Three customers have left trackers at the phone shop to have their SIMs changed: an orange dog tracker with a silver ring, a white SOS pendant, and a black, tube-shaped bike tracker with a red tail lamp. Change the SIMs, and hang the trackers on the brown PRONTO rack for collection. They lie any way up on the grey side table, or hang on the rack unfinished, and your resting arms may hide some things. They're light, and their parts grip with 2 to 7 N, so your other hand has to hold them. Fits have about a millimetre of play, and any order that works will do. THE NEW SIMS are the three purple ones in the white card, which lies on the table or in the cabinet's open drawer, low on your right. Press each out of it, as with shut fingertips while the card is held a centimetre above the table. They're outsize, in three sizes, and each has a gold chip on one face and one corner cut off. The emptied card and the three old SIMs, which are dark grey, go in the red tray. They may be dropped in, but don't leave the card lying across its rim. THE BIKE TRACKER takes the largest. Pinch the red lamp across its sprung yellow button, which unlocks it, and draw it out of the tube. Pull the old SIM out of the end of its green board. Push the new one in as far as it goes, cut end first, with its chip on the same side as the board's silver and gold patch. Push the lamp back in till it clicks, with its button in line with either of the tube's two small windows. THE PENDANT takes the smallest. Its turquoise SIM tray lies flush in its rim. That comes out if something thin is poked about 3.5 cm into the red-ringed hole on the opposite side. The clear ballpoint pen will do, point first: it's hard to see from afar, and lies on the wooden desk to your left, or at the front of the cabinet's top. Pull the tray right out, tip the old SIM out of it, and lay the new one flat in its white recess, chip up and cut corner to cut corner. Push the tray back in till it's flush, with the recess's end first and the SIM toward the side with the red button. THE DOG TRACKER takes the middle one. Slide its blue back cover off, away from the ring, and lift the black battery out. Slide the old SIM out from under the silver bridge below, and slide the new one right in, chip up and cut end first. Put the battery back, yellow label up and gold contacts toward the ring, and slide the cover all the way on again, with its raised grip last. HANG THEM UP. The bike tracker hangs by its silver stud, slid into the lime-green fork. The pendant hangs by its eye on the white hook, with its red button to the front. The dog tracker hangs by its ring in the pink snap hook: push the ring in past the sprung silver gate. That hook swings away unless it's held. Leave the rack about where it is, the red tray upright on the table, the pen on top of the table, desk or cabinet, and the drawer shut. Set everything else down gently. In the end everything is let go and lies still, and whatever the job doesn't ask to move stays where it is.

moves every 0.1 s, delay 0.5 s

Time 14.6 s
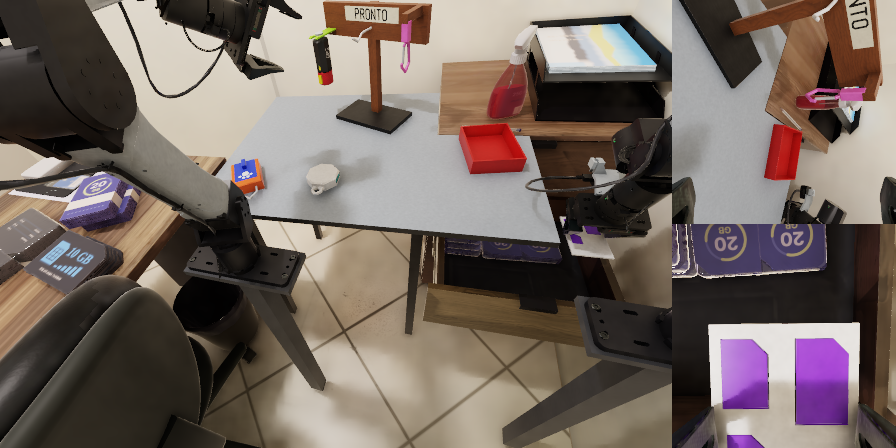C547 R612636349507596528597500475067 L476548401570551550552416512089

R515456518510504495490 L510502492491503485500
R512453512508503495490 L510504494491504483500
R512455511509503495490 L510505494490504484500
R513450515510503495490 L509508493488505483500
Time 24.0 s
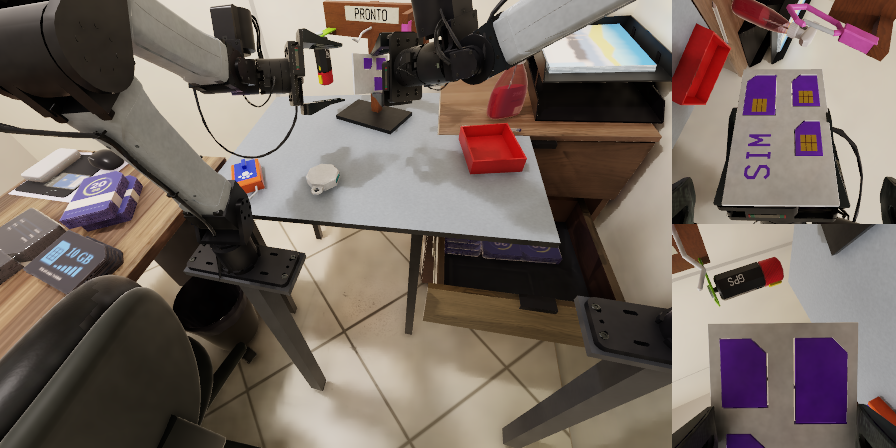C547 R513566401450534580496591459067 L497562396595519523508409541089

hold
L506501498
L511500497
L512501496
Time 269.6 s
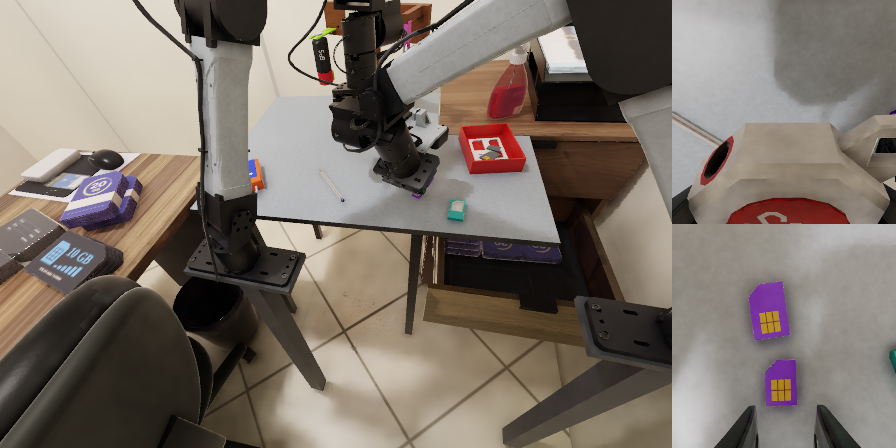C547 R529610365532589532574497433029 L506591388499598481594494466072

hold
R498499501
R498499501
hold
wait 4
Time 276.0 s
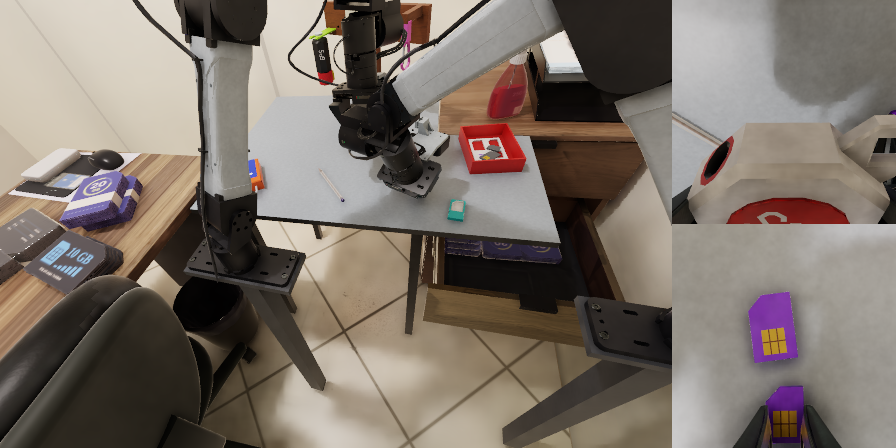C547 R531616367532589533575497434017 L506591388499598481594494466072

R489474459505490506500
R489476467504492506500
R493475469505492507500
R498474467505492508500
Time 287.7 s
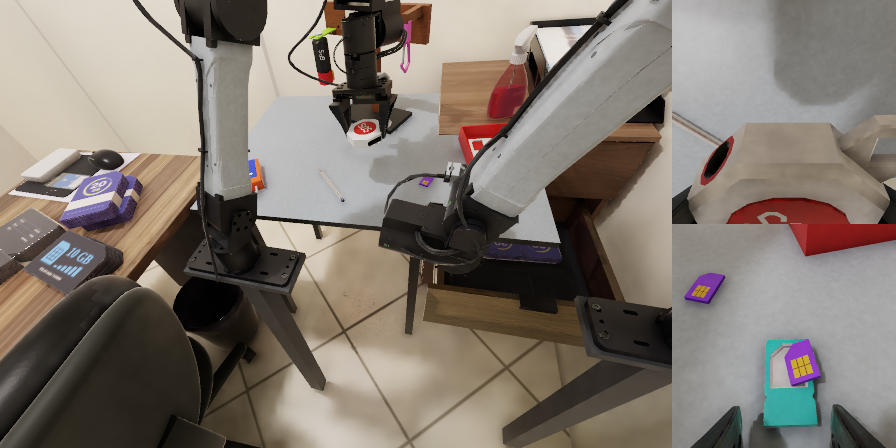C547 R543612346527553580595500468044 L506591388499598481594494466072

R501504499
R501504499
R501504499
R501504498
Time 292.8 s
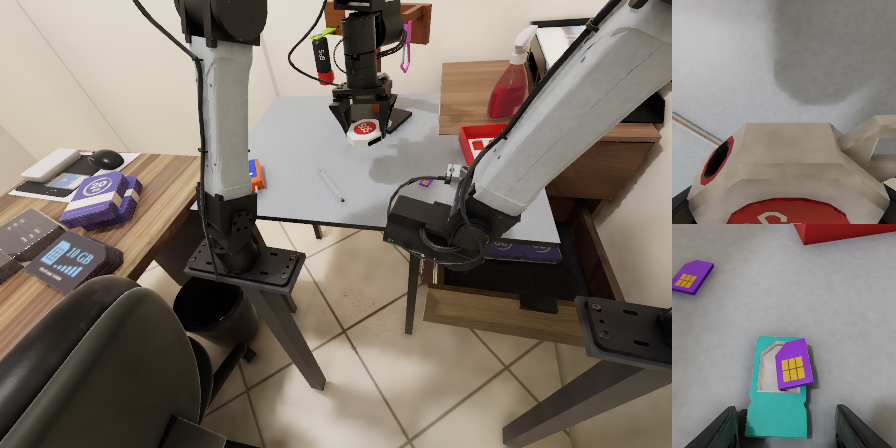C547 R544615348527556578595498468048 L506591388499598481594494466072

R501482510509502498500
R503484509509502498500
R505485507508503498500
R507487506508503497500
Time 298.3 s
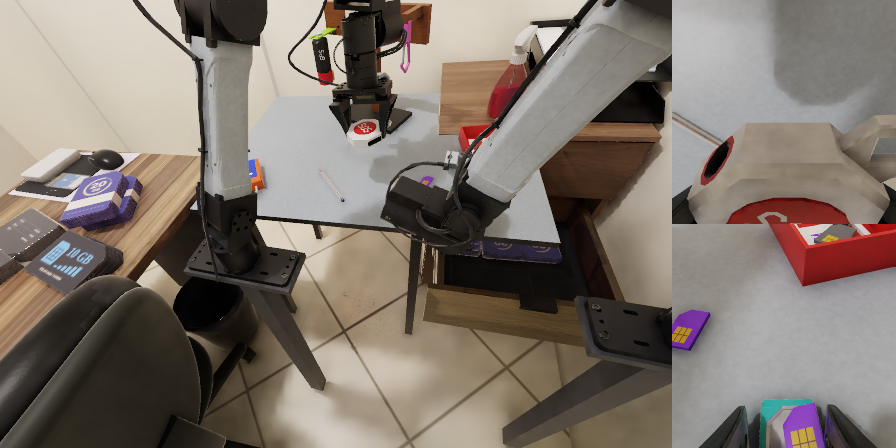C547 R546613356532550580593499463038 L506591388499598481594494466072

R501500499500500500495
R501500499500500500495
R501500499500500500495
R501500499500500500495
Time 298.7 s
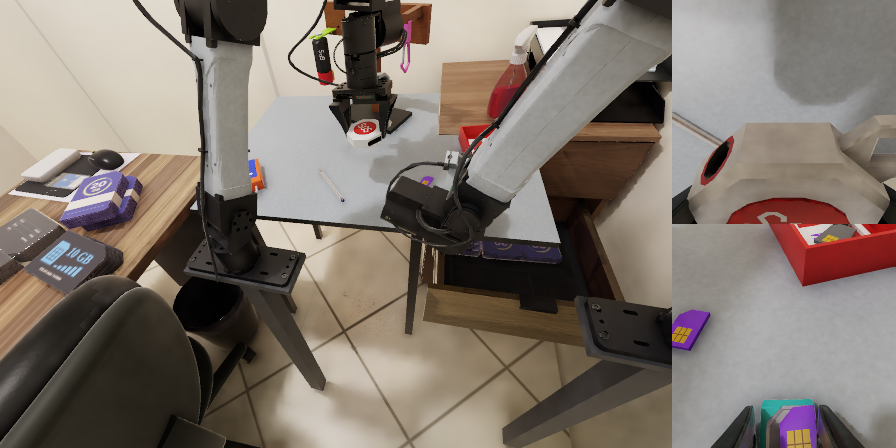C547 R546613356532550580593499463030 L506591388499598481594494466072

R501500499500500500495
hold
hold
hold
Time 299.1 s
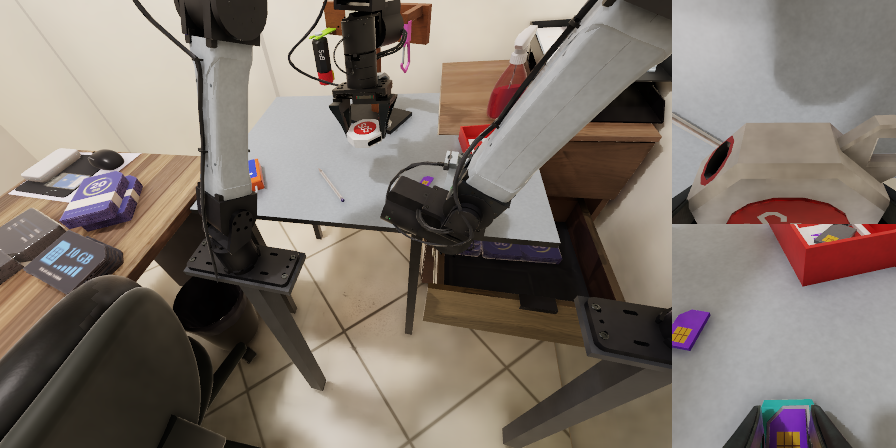C547 R546613356532550580593499463023 L506591388499598481594494466072

hold
hold
hold
hold
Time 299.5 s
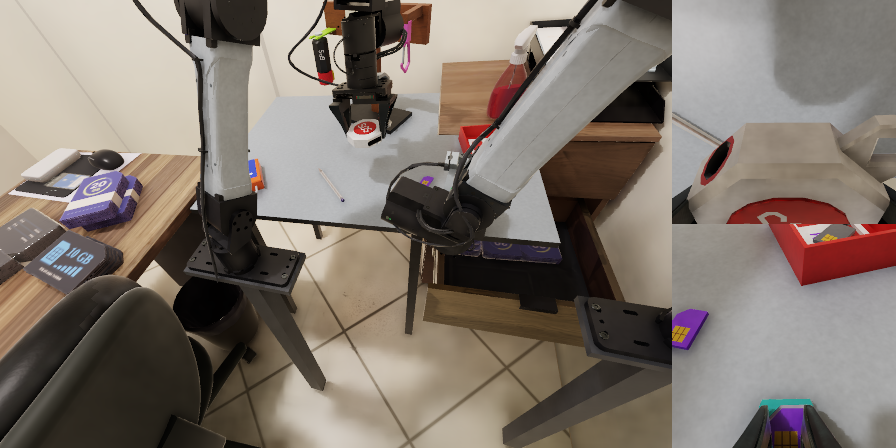C547 R546613355532550580593499463017 L506591388499598481594494466072

hold
hold
R500499500500500500527
R500499500500500500527
R499499500500500500513
R499499500
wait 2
R487488497502499503500
R476476494503497506500
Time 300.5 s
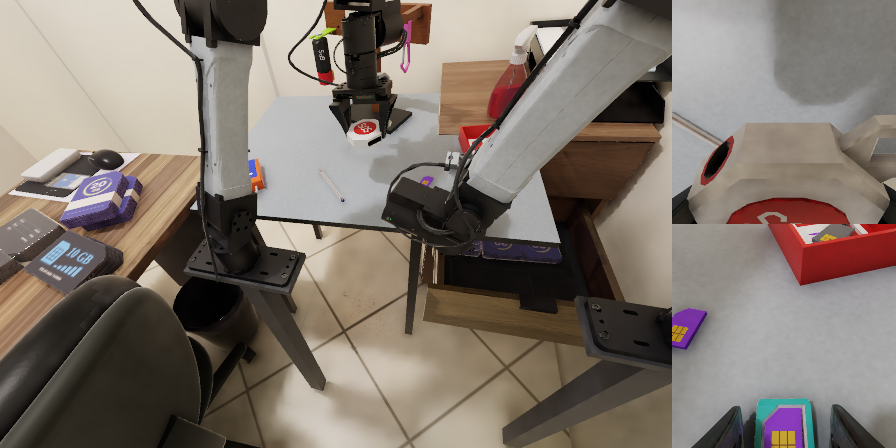C547 R547613355532550580593499463044 L506591388499598481594494466072

R471482488501498508500
R472494483498498508500
R482503487498500507500
R483504486498501507500
R482501486499501506500
R480500487500500506500
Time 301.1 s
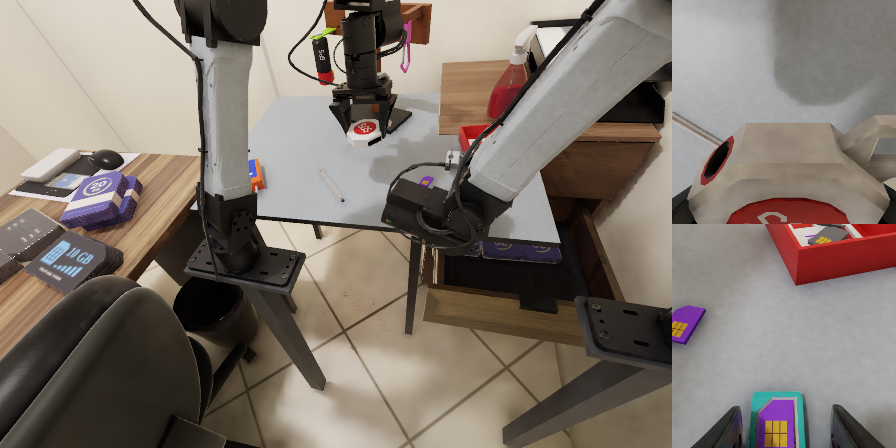C547 R545611353532550580593497464044 L506591388499598481594494466072

R490503494500501504500
R499506499500502501500
R503507501
R506508502499502498500
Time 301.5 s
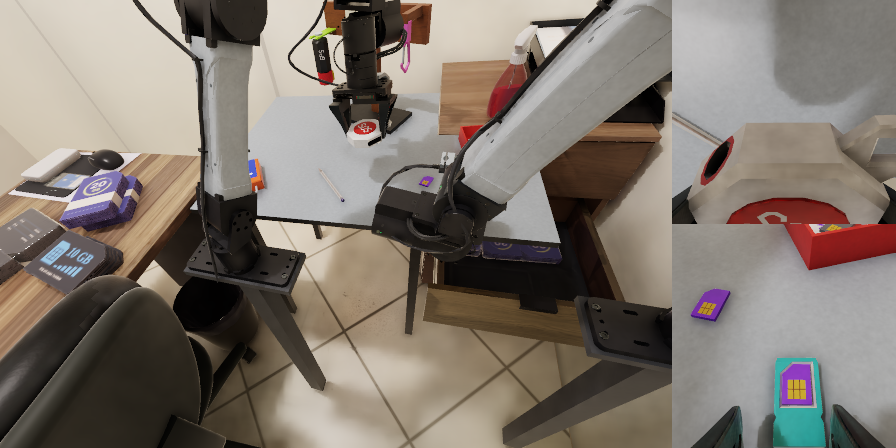C547 R541610348529554579594500465044 L506591388499598481594494466072

R508509502499501496500
R511510501498501495500
R514510502498502494500
R512510502499502495500
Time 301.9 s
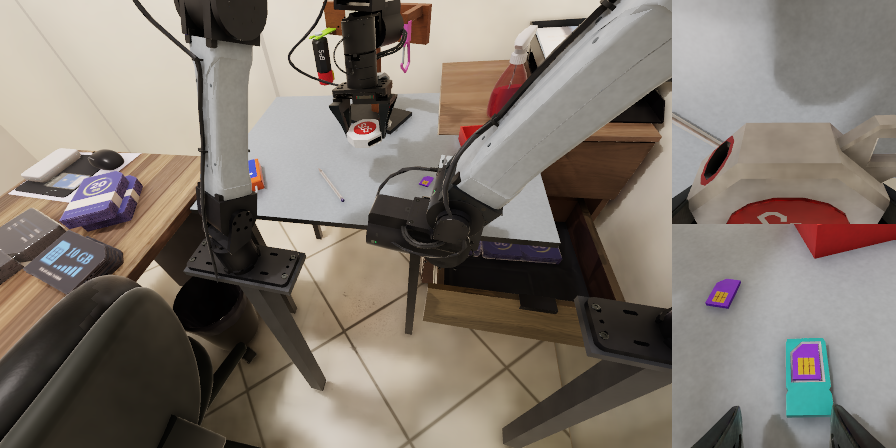C547 R539609346528554579594504465044 L506591388499598481594494466072

R510509502499501496500
R508509501499500496500
R507508501499500496500
R506507501499500496500
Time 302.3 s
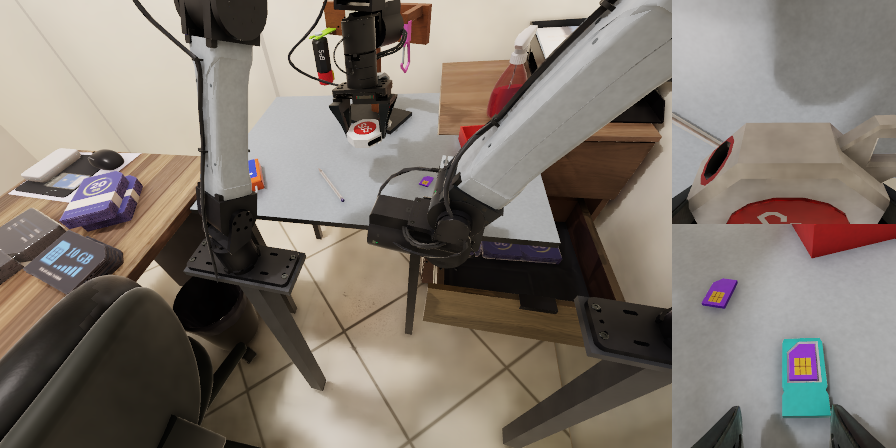C547 R540610346528554579593503464044 L506591388499598481594494466072

R505506502499500496500
R505506501499500496500
R503505501499500497500
R502502500
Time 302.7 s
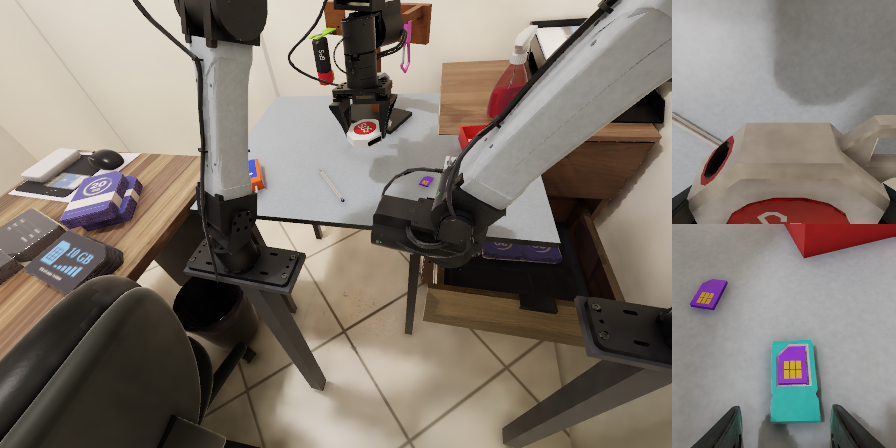C547 R541610346529554579593503463044 L506591388499598481594494466072

hold
hold
hold
R500503501
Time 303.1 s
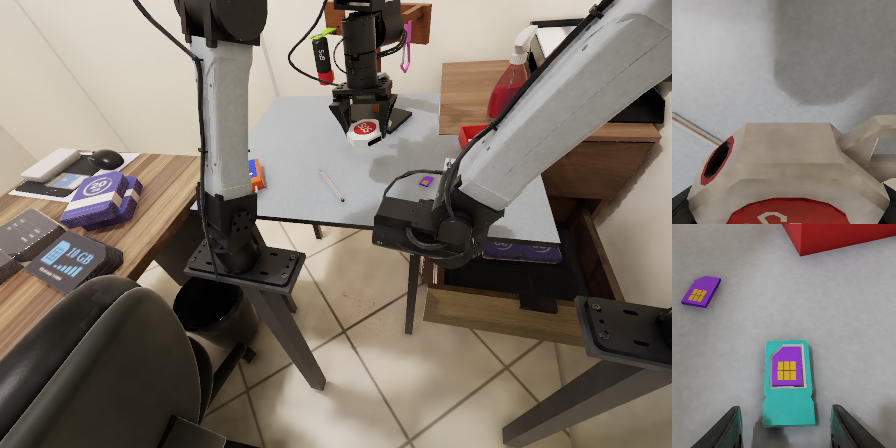C547 R542612346531554578593500463044 L506591388499598481594494466072

R500506502
R501508503
R502508503
R502508502
R502507502
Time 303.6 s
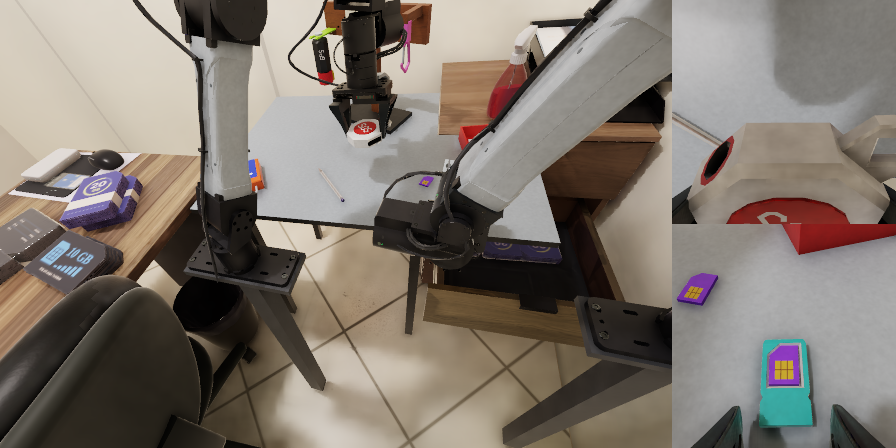C547 R543612346531554578593499463044 L506591388499598481594494466072

R501504501
R501502500
R501502499
R501502499
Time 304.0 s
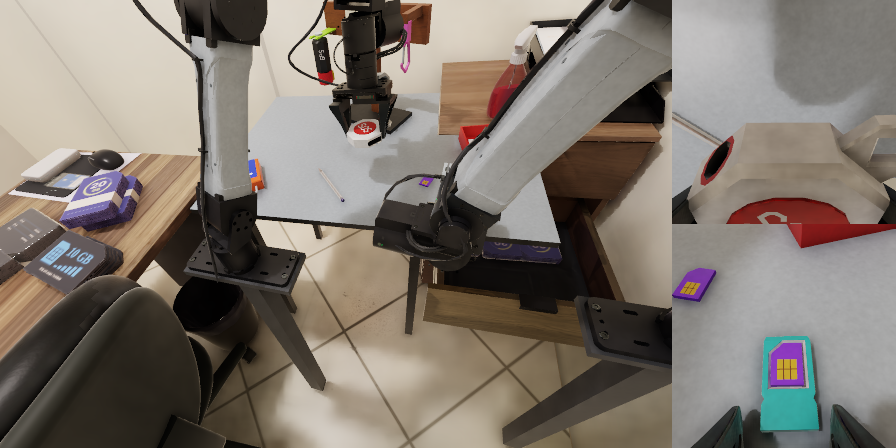C547 R543615347531554578593500463044 L506591388499598481594494466072

R501502499
R501502499
R501502499
R501502499
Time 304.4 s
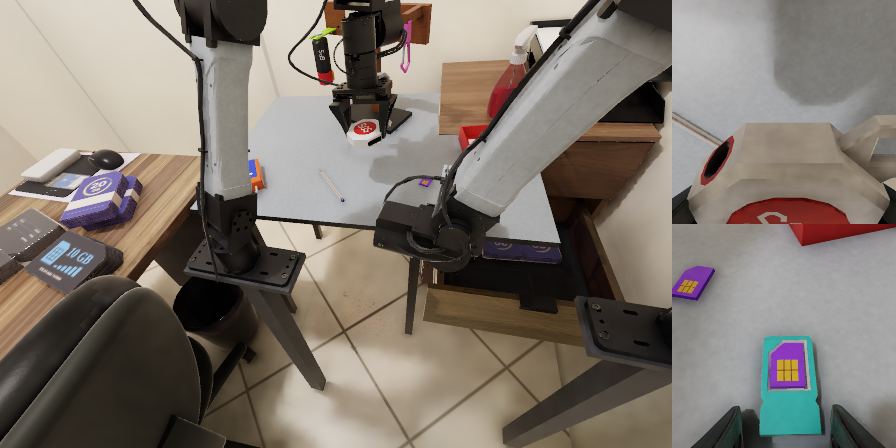C547 R543615348531554578593500463044 L506591388499598481594494466072

R500502499
R500502499
R500502499
R500502499
R500502499
R500502499500500499494
R500502499500500499494
R499502499499500500488
R498502499499500501488
R498502499499500501488
R498502499499500501488
R498502499499500501488
R498502499499500501494
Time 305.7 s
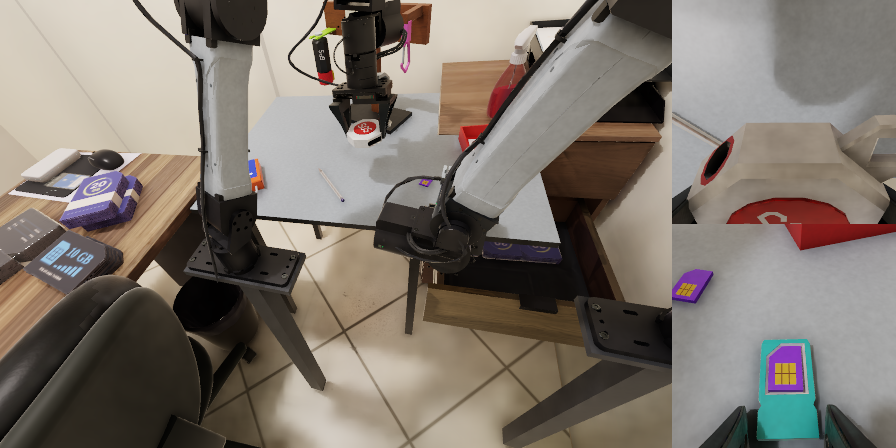C547 R543615348532552579593499463036 L506591388499598481594494466072

R498501499499500501494
R499501499499500501494
R498501499499500501504
hold
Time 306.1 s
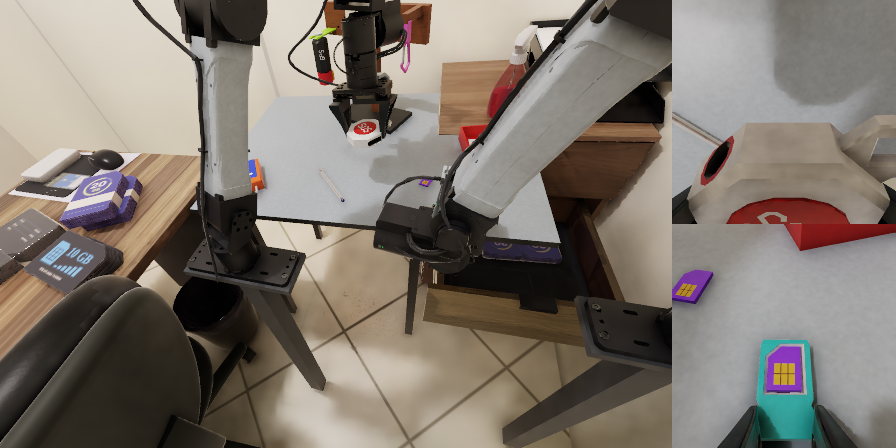C547 R543615348532552579593499463027 L506591388499598481594494466072

hold
hold
hold
hold
R493478502500499503500
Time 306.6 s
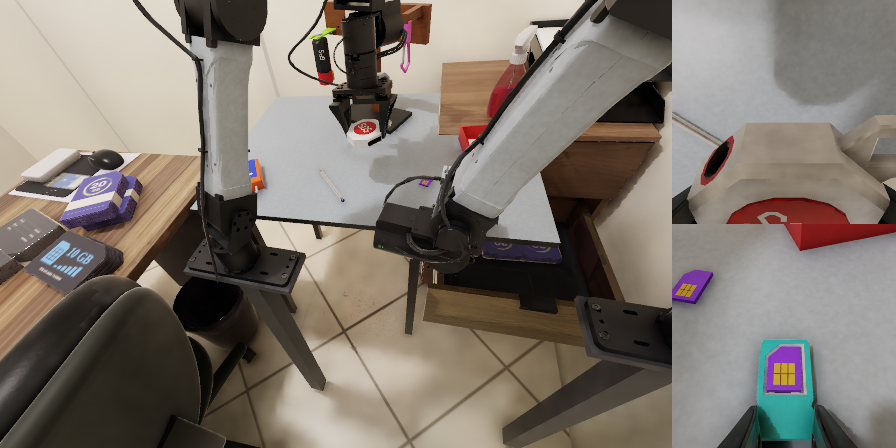C547 R543615348532552579593499463027 L506591388499598481594494466072

R488454505502499506500
R487441506503499507500
R485431511508499508500
R486441514510491504500
R489454515511483501500
R490460516510477496500
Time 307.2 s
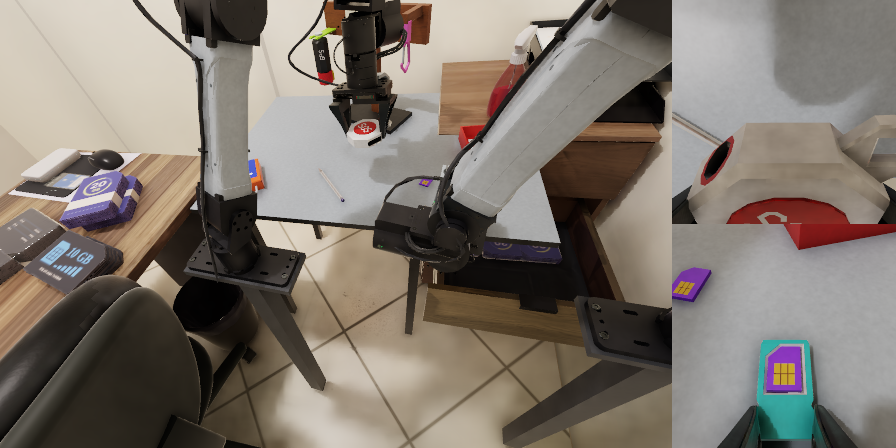C547 R544615347533555577593496463027 L506591388499598481594494466072

R495463516509476489500
R494462518509476487500
R493462517509476487500
R493462516509476488500
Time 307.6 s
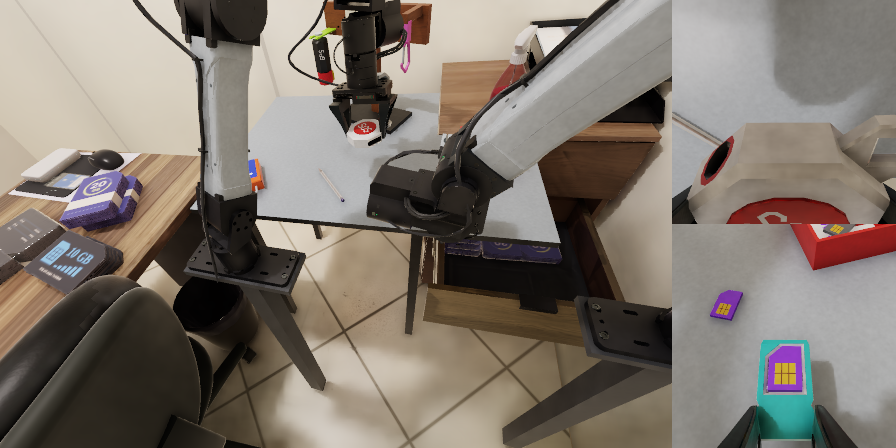C547 R538602347523560577595505468027 L506591388499598481594494466072

R492463516509476489500
R488456519510476491500
R482449521511476494500
R482452521512476496500
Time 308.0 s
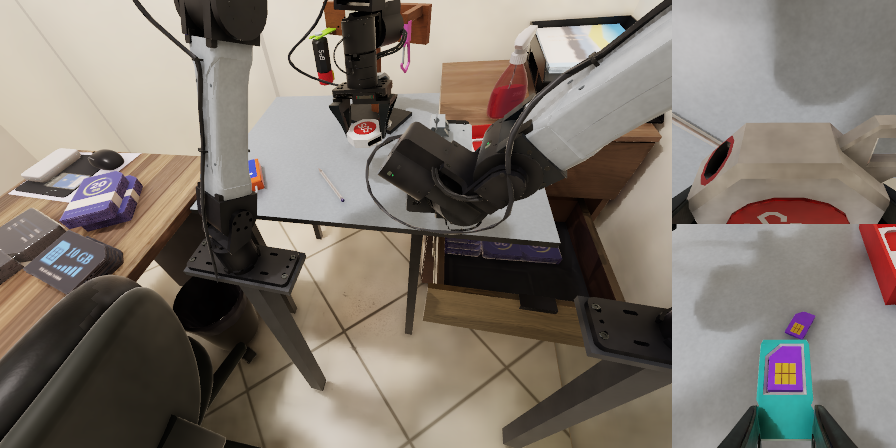C547 R530595351500557582599508494027 L506591388499598481594494466072

R480453522512476498500
R485470522510484497500
R488483521509491498500
R491493521508497498500
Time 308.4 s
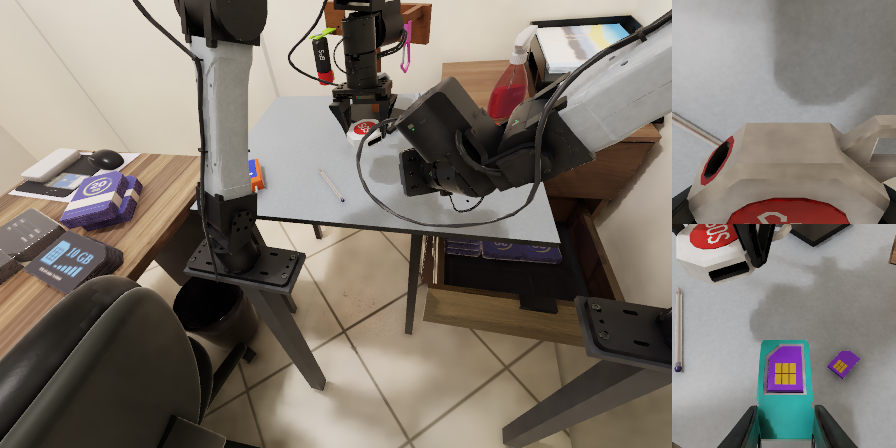C547 R524588356480556581597503522027 L506591388499598481594494466072

R497499520506501497500
R500494520507503499500
R500486520508504501500
R502483519508505501500
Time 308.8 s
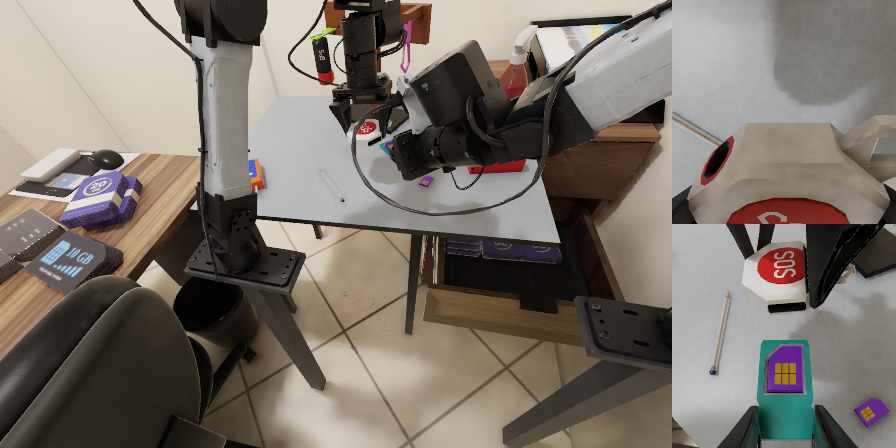C547 R517584361460554575588500547027 L506591388499598481594494466072

R505483516507506500500
R507482515507506501500
R509482513507506500500
R510485512507506500500
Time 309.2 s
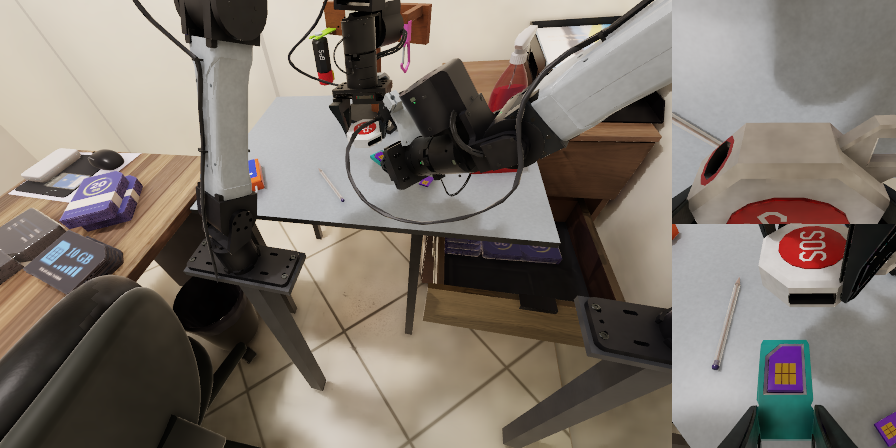C547 R514590362459557572586498551027 L506591388499598481594494466072

R511486512507506499500
R511486511507506499500
R511486511507507499500
R511486512507507500500
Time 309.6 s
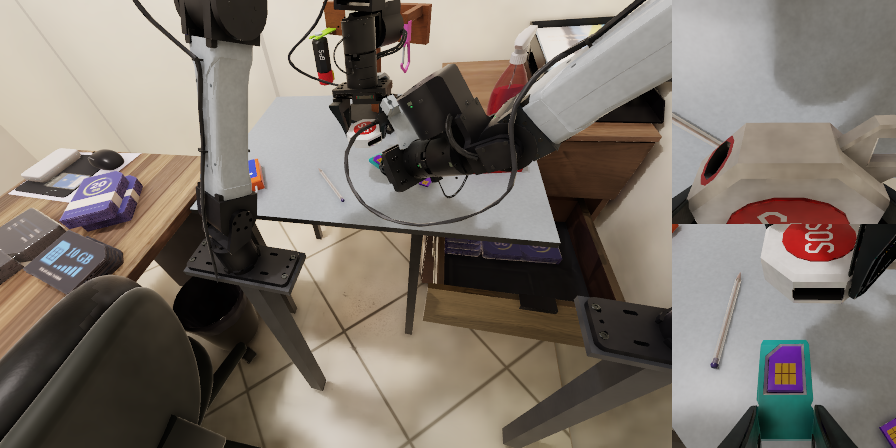C547 R514592363459557571586498552027 L506591388499598481594494466072

R511486512507507500500
R511486511507507500500
R512487511506507499500
R512489510506507499500
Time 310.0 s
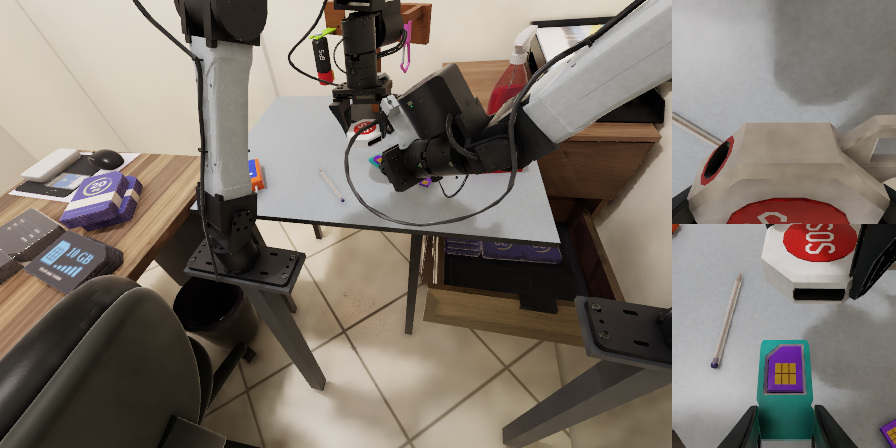C547 R514592363459557571585497552027 L506591388499598481594494466072

R510489508505506499500
R508491505504504500500
R505493503503502500500
R503494501
R501497500
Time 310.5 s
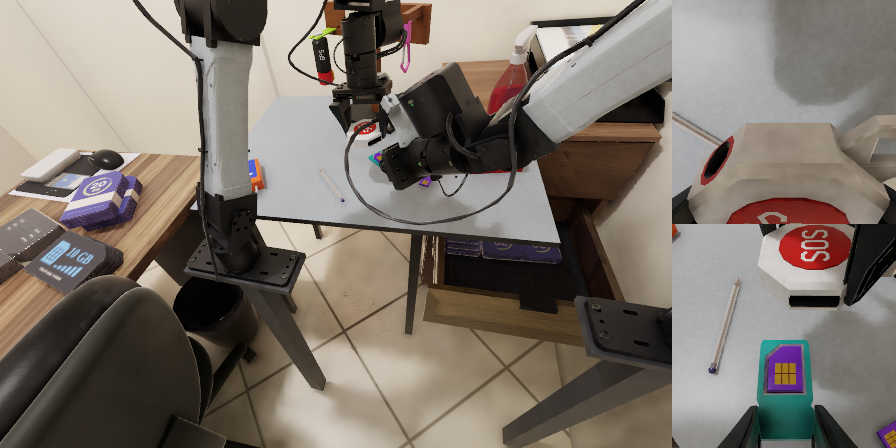C547 R514591364460556572586497551027 L506591388499598481594494466072

hold
hold
hold
hold
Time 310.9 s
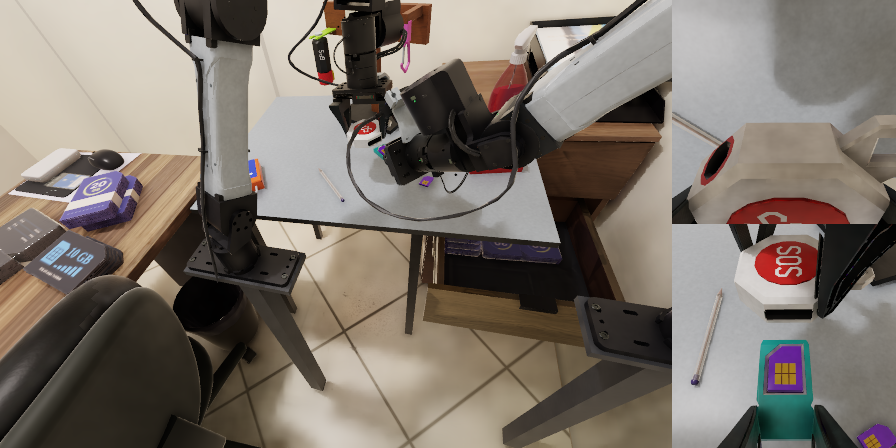C547 R516589366463553576588494547027 L506591388499598481594494466072

hold
R498500502
R498500505500501500500
R497500506
R495500508
R493500511501501500500
R492500511
R491500510
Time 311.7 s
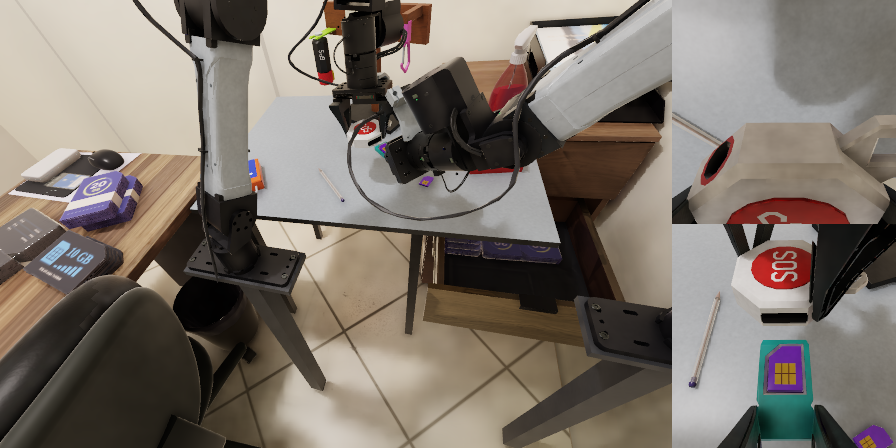C547 R517589366463553577588494546027 L506591388499598481594494466072

R492499508
R493498507
R493499507
R493499507
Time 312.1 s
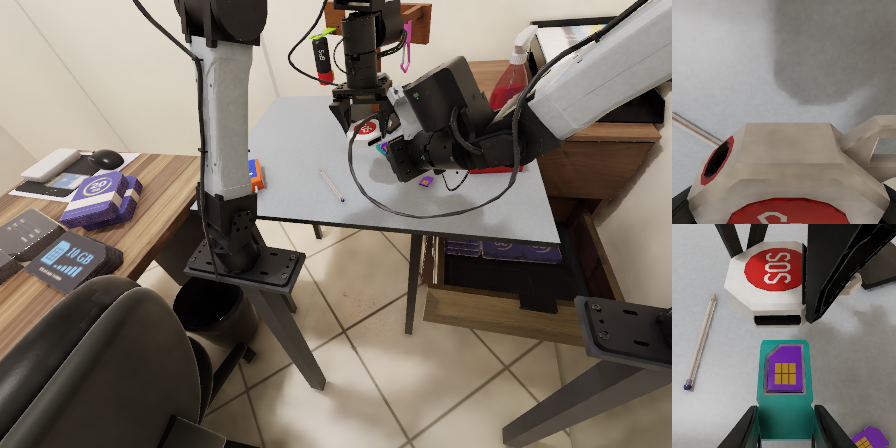C547 R517589367464553577589494546027 L506591388499598481594494466072

R495500505
R498500503
hold
hold
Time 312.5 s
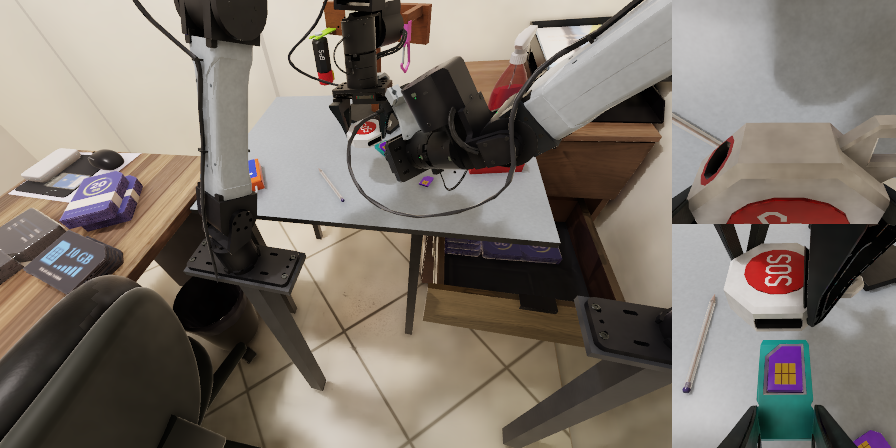C547 R517589368464553577589493546027 L506591388499598481594494466072

hold
hold
hold
R498500502
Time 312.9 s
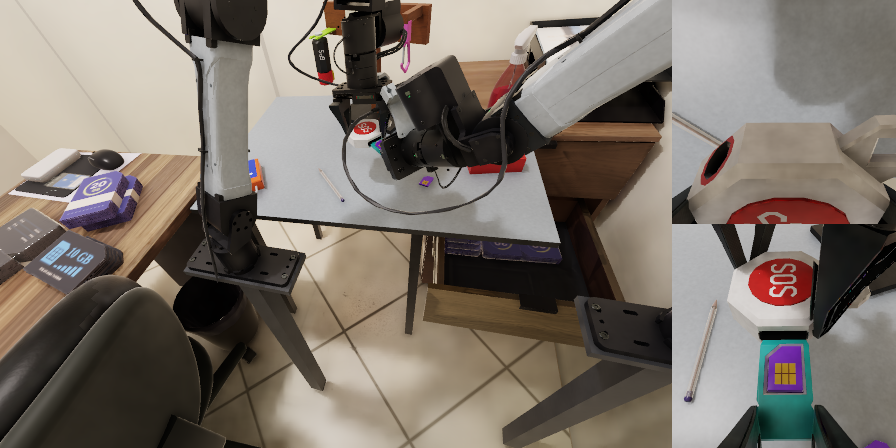C547 R515589369464552577589493546027 L506591388499598481594494466072

R497500504
R497501505
R498501505
R497501505
R497501505
R497500506
R496500506
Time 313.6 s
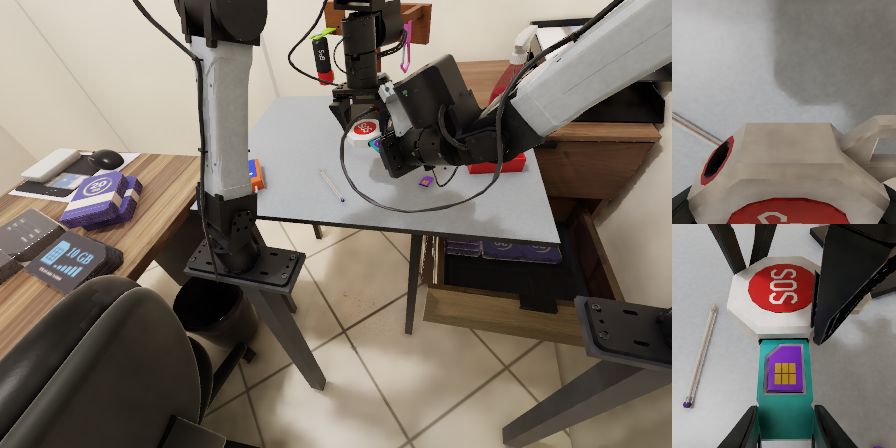C547 R515589370464552578589493545027 L506591388499598481594494466072

R497500504
R498500501
hold
hold
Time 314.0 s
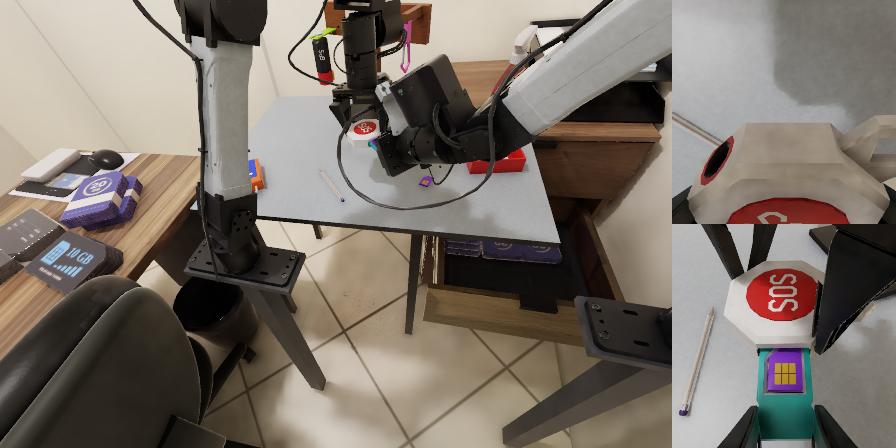C547 R514589372465552578589493545027 L506591388499598481594494466072

R498502505499499498508
R496504509498499497500
R497505509498500496500
R497504508
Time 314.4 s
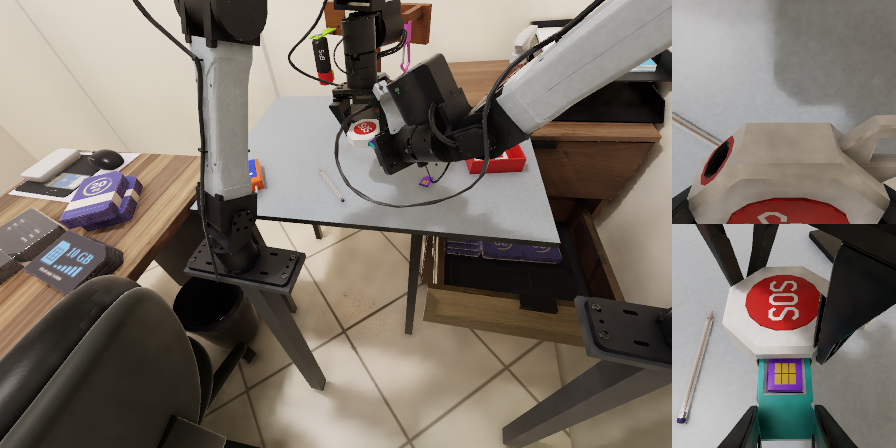C547 R513589373465552578589493545027 L506591388499598481594494466072

R498503508499500499500 L502499497498500498490
R498503508 L502499497498499498490
R498502509 L503499496497500498490
R498502509 L504499495497500498490
R498501507501499500500 L504499495497500498490
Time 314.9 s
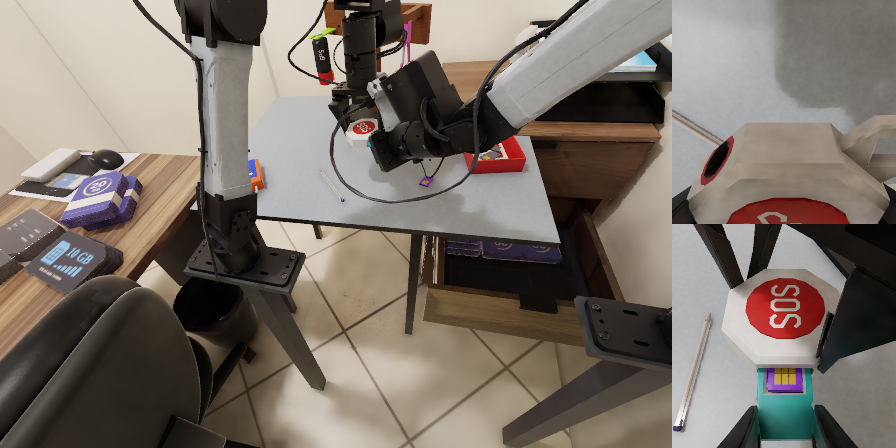C547 R512589375466553577589491545027 L505591389497598483594496466072

R499500504 L502499497
L501500499
hold
hold
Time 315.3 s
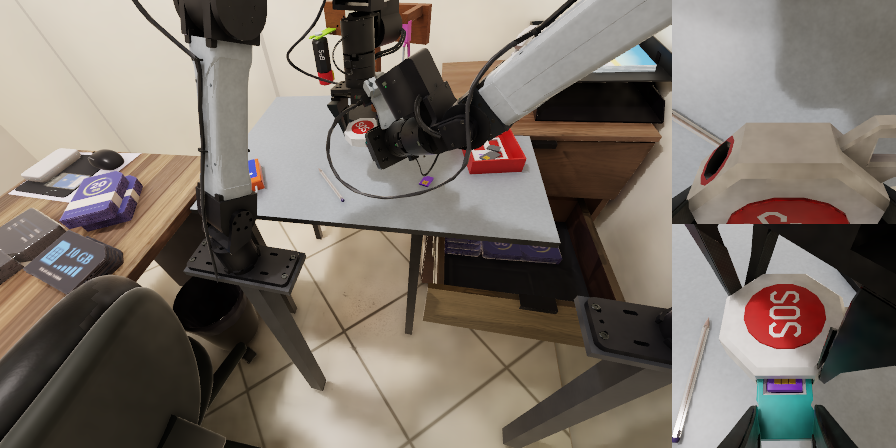C547 R510589377466554577589491545027 L505591389498598482594496466072

hold
hold
hold
hold
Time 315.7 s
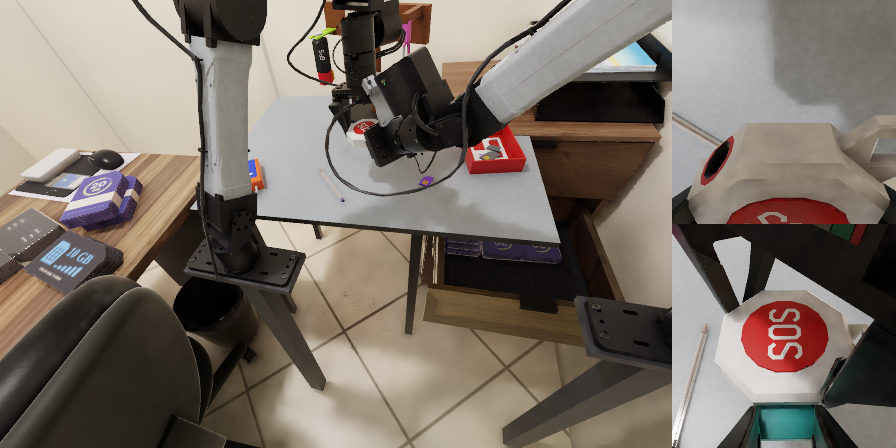C547 R510589379466553578589491545027 L506591388500598480594494467072

hold
R500502499
R500502499
hold
hold
R500501499500500500514
R500501499500500500509
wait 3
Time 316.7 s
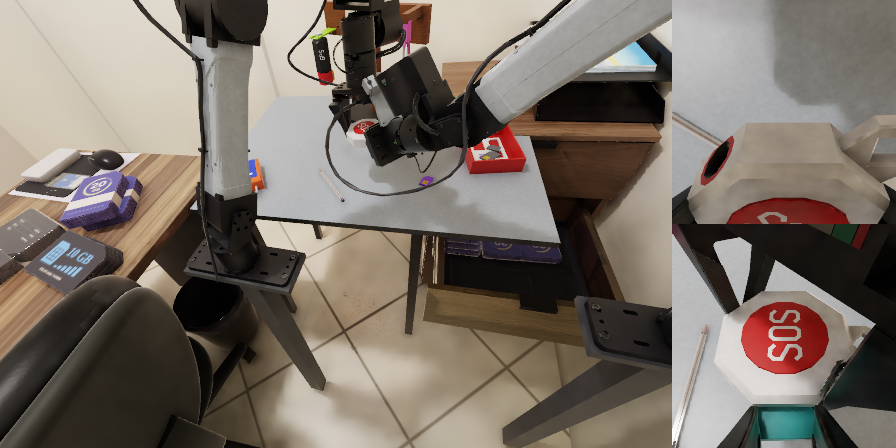C547 R510589379466553578589491546027 L506591388499598480594494467072

hold
hold
R504500485501500500500
R506499474503500501500
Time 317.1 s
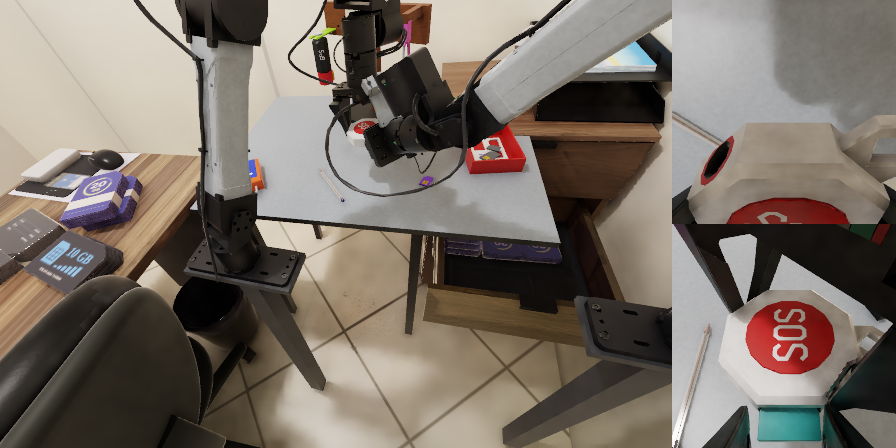C547 R510589379465553577588491546037 L506591388499598481594494467072

R507499472
R502499478507499503500 L496501503
R499501485511498507500 L495501504
R502507487507498503500 L495501504
R502515486507497501495 L495501504
R500513487510497503495 L495501503
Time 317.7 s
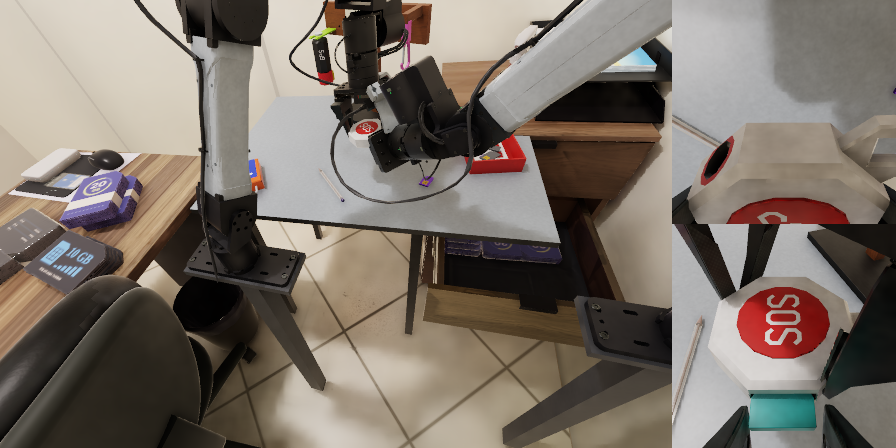C547 R512592377467552578589489545036 L507590387500598479594493466072

R501515484513497504495 L497501502
R503518482513497503495 L497501502
R502517487507497499495 L497501501
R500515493501497495495 L498501501
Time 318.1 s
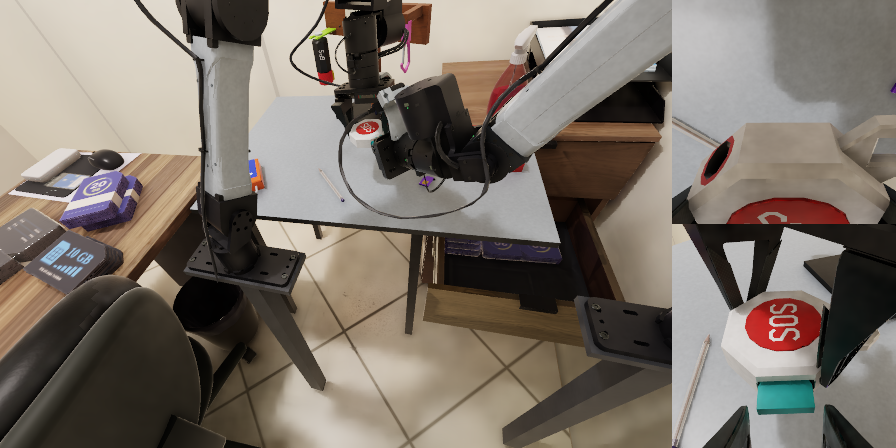C547 R513589375462538585590493543035 L507590387501598479594492466072

R496504497500497497495
R495499500500497499495
R494498501500497500495
R493496503500497500495
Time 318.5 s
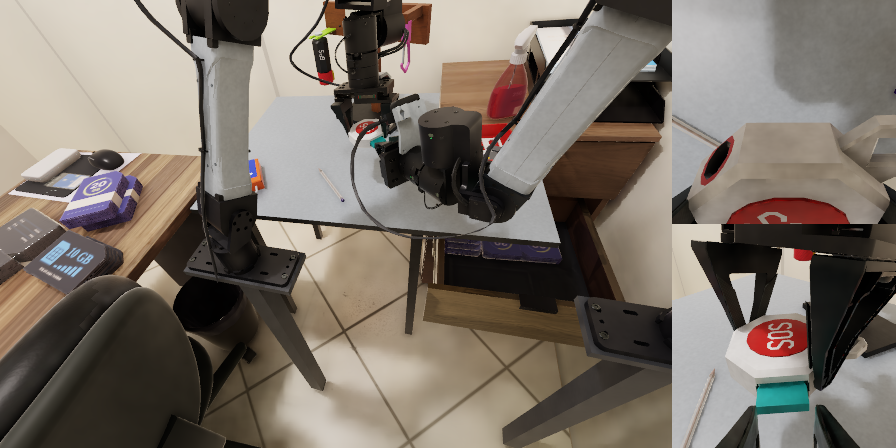C547 R514589374459517590591496542028 L507591387500598480594493466072

R493496505500497501495
R493497503500497500495
R493499500499496500495
R492500499499496500495
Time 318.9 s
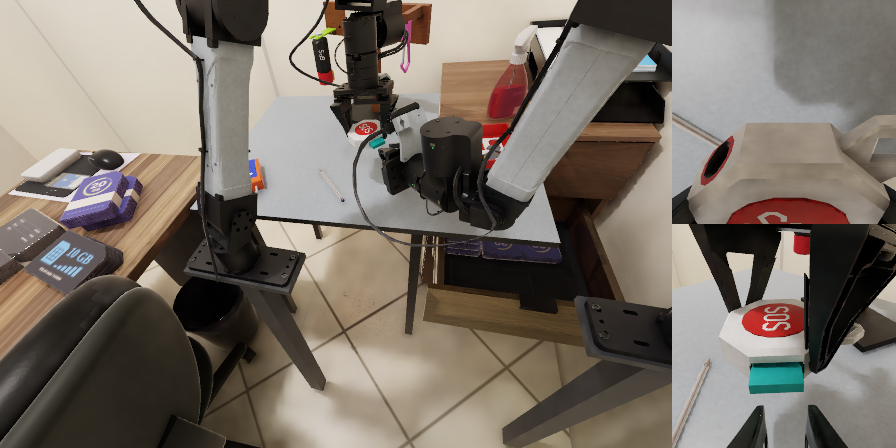C547 R514591373459517590590493542020 L506591387499598480594494466072

R492500499499496500500
R493499499499496500500
R494499499
R496499499
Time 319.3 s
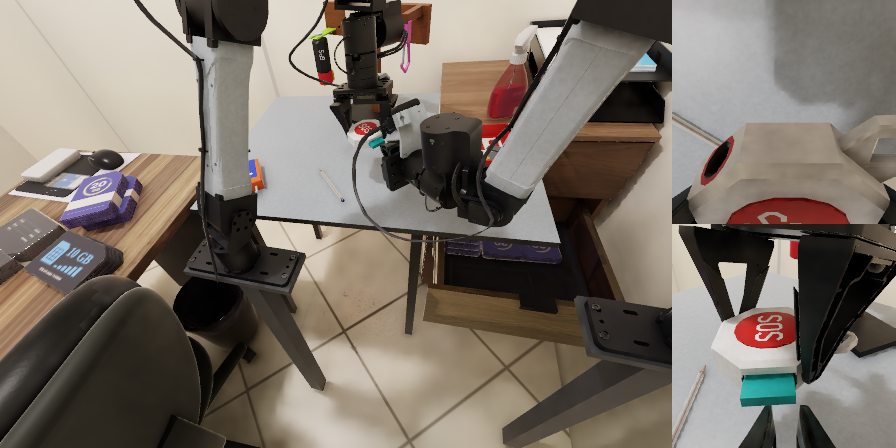C547 R514590375460516590591494541013 L506591387499598480594494466072

R498497500
R499498500
hold
R500498500
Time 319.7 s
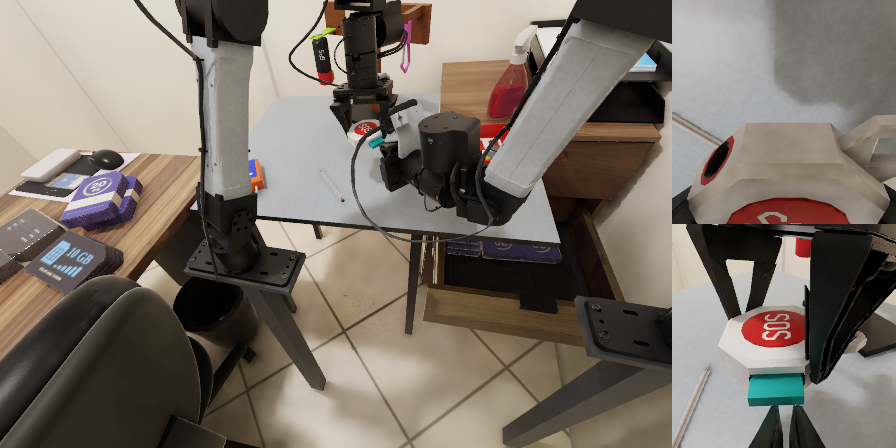C547 R513590375458517589590493544008 L506591387499598480594494466072

R500498500
R500498500
R501498500
R500498500
